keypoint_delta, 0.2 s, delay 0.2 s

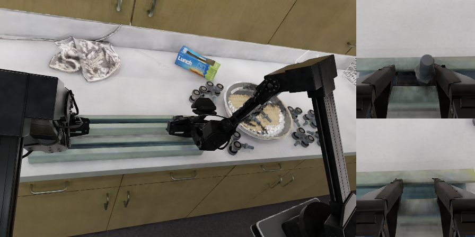R 210 659 577, -21 53 82, 97 0 24, 33. L -159 654 486, -20 58 79, 97 2 23, 40. Camera 710, 23 73 64, 96 -30 0

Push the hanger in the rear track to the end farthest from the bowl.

R506509495498510494507509496 L466495489499498501500499499
